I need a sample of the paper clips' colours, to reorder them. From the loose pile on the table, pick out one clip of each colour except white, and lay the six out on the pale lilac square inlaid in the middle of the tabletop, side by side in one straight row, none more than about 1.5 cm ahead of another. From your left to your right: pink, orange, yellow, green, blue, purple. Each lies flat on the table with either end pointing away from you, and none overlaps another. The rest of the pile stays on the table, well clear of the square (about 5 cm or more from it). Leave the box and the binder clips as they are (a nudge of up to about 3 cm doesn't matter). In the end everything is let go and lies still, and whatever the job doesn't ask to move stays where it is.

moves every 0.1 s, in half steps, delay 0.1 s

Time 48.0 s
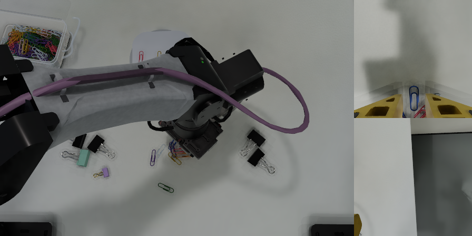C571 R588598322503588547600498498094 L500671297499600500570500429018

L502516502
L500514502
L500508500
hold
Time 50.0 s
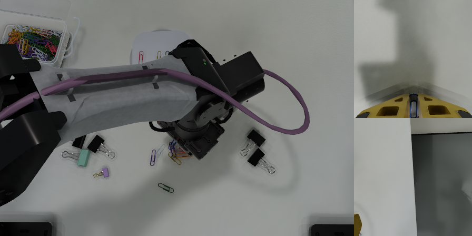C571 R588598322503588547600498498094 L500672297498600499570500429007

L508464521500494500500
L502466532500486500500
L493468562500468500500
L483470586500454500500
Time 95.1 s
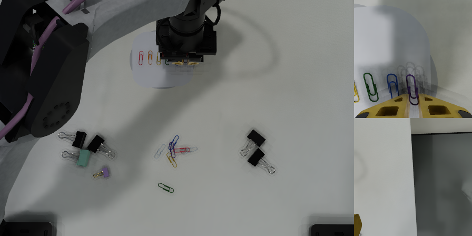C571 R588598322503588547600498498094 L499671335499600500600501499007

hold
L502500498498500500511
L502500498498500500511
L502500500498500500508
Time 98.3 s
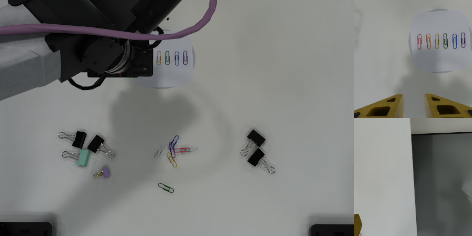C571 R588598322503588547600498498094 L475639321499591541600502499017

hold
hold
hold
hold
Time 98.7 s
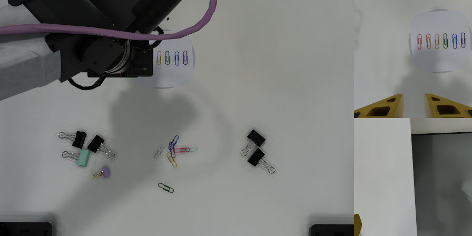C571 R588598322503588547600498498094 L475639321499591541600502499017

hold
hold
hold
hold
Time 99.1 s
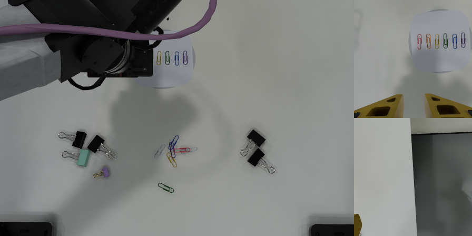C571 R588598322503588547600498498094 L475639321499591541600502499017

hold
hold
hold
hold
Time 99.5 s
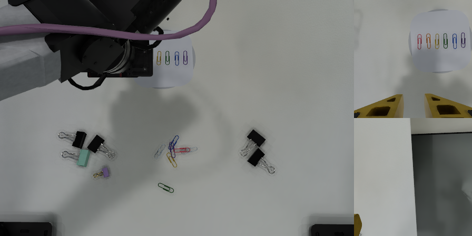C571 R588598322503588547600498498094 L475639321499591541600502499017

done
